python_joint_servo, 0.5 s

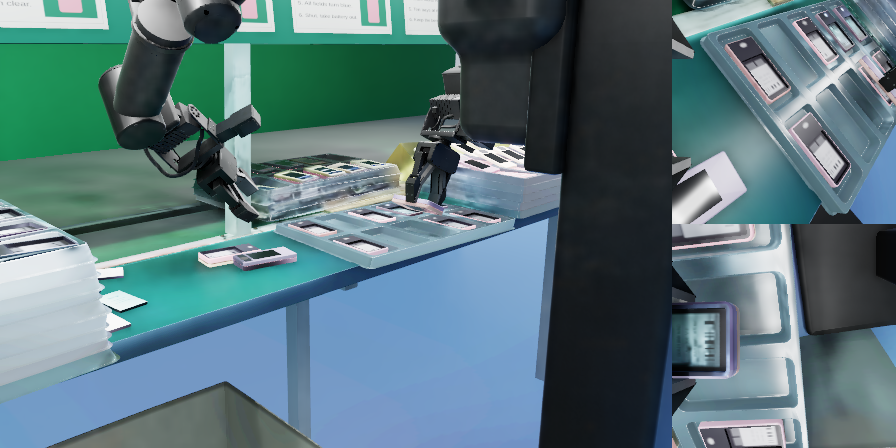R joints -31 -57 76 -125 47 -14 52, 219 -65 74, 0 45 -89, 14 89 44, 52. L joints -71 60 -113 -67 6 -55 -32, 363 260 99, -9 -69 -72, -73 54 -42, 72. Camera -628 980 384, 70 -66 -26, -69 -73 0
right.servo_j([-0.544, -0.997, 1.325, -2.178, 0.828, -0.239, 0.905])
right.gripper.move(0.052)
left.servo_j([-1.233, 1.043, -1.969, -1.168, 0.103, -0.966, -0.554])
left.gripper.move(0.072)

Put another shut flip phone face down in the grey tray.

right.servo_j([-0.585, -0.794, 1.411, -2.173, 0.907, -0.113, 1.356])
right.gripper.move(0.038)
left.servo_j([-1.269, 1.179, -1.936, -1.437, 0.116, -0.514, -0.759])
